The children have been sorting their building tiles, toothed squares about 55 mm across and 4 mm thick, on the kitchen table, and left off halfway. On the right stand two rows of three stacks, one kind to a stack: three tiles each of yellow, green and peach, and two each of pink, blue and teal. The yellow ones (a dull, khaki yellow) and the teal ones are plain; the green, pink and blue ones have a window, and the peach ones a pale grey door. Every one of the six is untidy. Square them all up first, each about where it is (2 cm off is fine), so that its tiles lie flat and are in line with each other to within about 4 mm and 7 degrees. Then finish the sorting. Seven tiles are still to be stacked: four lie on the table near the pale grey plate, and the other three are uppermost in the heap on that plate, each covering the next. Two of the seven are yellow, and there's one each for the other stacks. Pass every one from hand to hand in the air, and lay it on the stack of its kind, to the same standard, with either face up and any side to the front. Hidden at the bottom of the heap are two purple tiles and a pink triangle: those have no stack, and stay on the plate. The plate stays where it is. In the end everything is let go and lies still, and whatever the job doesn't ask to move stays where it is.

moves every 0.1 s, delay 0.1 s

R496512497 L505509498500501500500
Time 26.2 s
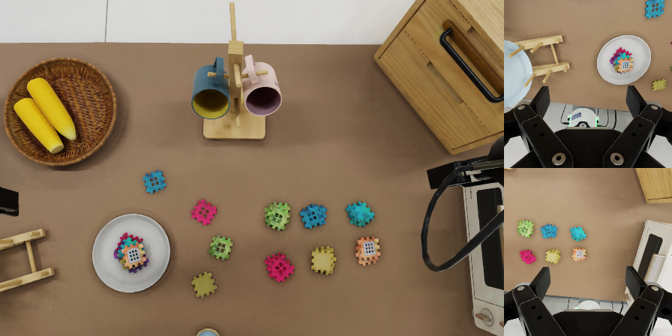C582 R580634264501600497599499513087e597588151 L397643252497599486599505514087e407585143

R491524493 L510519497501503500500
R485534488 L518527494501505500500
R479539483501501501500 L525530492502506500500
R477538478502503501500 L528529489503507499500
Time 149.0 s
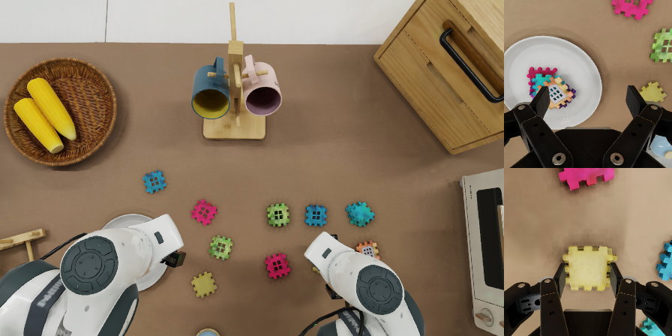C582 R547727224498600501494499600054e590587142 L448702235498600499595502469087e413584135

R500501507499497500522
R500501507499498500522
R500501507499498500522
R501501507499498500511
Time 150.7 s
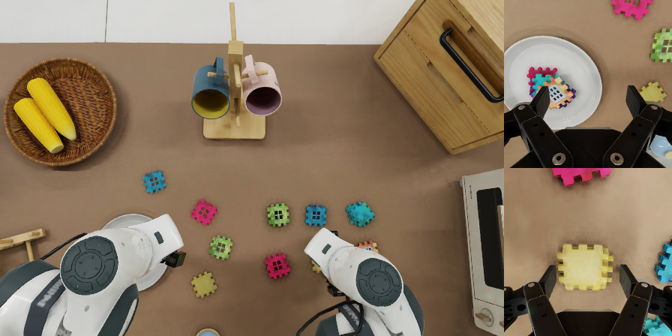C582 R547728225498600500492500600076e590588145 L448702235498600499595502469087e413584135

hold
hold
hold
hold
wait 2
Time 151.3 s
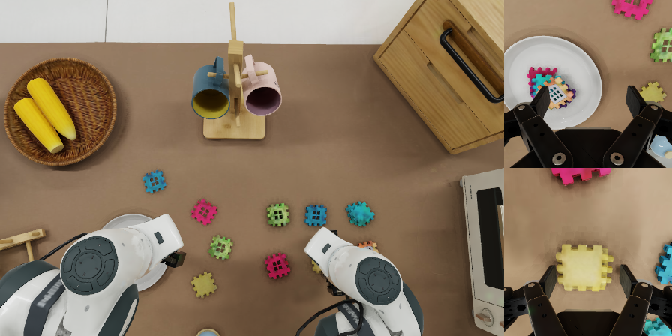C582 R547729225498600499492500600076e590588146 L448702235498600499595502469087e413584135

hold
hold
hold
hold
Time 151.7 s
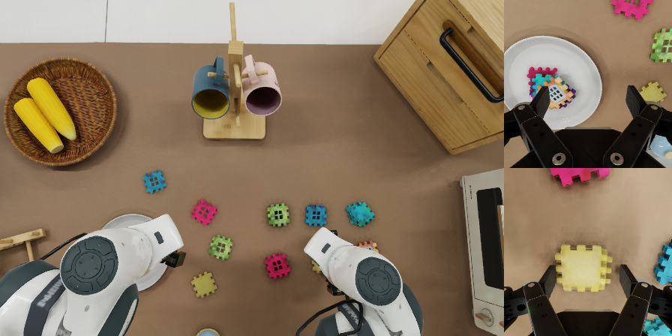C582 R547729225498600500491500600076e590588146 L448702235498600499595502469087e413584135

R500500499500500500466
R500500499500500500466
R500500499500500500468
R500500499500500500485
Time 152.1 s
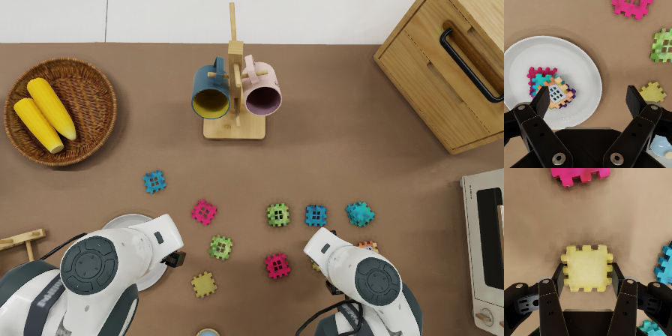C582 R547729225498600500491500600055e590588146 L448702235498600499595502469087e413584135

R500500499500500500488
R500500499500500500488
R500500499500500500488
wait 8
R500500499500500500522
R501500499500500500522
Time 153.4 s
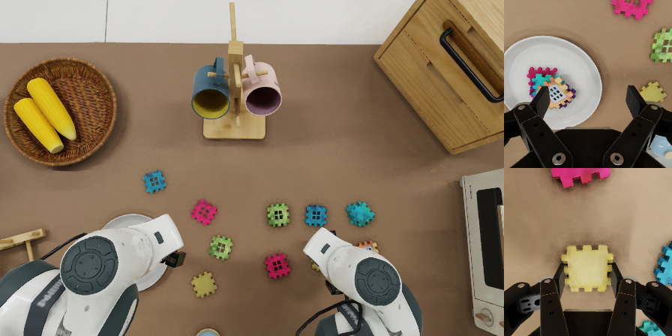C582 R547729225498600500491500600054e590588146 L448702235498600499595502469087e413584135

R501500499500500500522
R501500500500500500511
hold
hold
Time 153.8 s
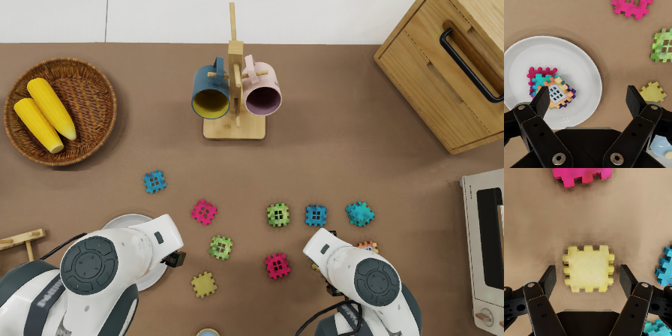C582 R547729225498600500491500600076e590588146 L448702235498600499595502469087e413584135

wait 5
R501496500500500500511
R501493500500500500511
R501493500500523500510
R501493500499545500500
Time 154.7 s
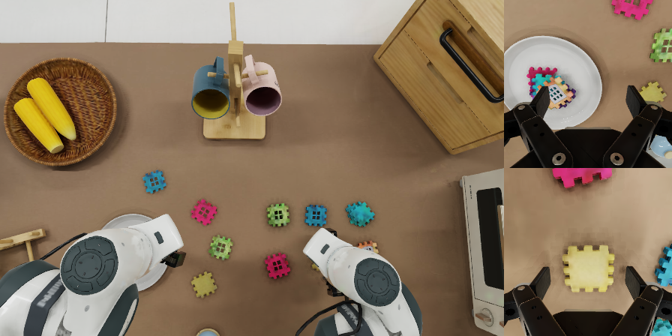C582 R547729225498600500493500600087e590588146 L448702235498600499595502469087e413584135

R500493500499564500500
R500494499498572500500
R501495499498576500500
R501495498498578500500
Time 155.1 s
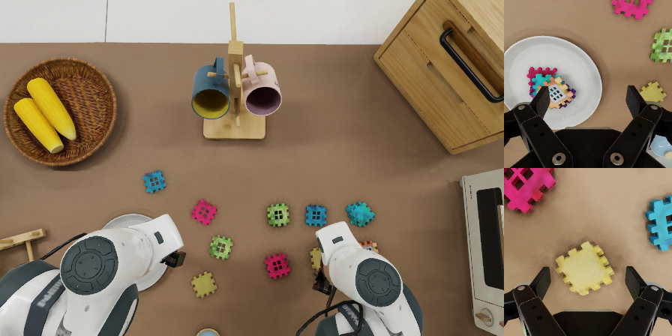C582 R547728226497600500549501587087e590588145 L448702235498600499595502469087e413584135

R502495498498578500500
R502495497497579499500
R501497497498556499500
R500500496498534499500
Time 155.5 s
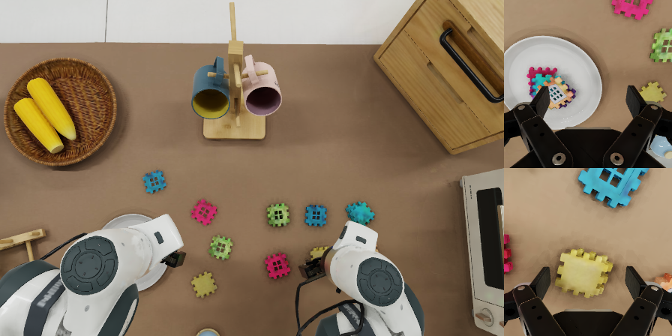C582 R547728226497600501595503530087e590588145 L448702235498600499595502469087e413584135

R500501496498517499500
R501503496499509499500
R501502496499506499500
R500502496499504499500
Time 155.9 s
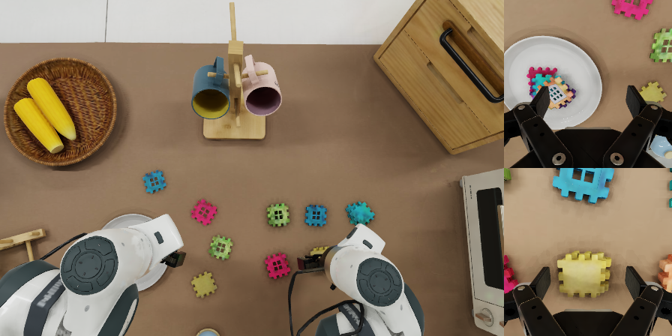C582 R547728226497600501599503512087e590588145 L448702235498600499595502469087e413584135

R500501497499503499500
R500501497499503499500
R500501497499503499500
R500501497
R499501497
R499501497
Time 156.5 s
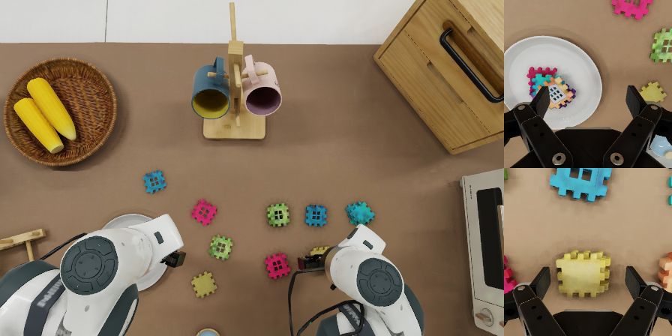C582 R547728226497600501599503510087e590588145 L448702235498600499595502469087e413584135

R500501497
R500501498
R501501498
R501501498
R500501498
R500501498
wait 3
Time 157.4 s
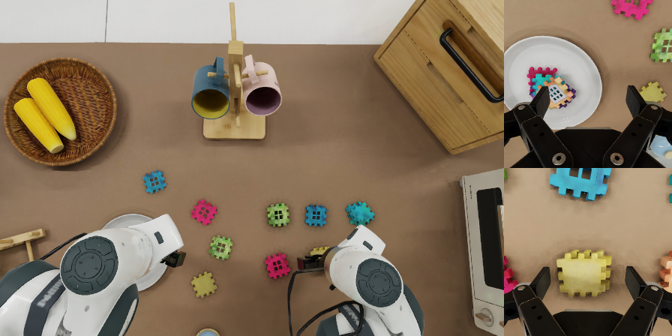C582 R546728226497600501600503509087e590588145 L448702235498600499595502469087e413584135

hold
hold
R501500499499500499460
R501500499499500499460
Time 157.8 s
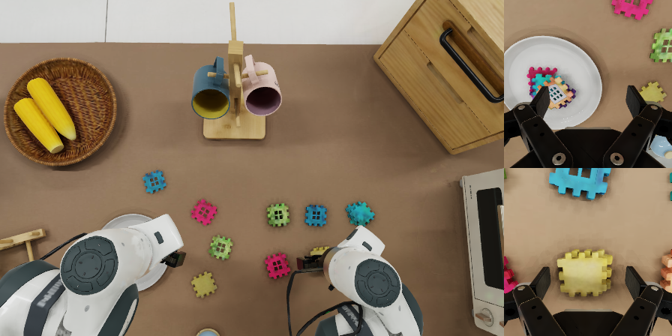C582 R546729225497600500600503508086e590588145 L448702235498600499595502469087e413584135

R501499500500500500460
R500499500500500500474
R500500500500500500489
R499500499499499500489
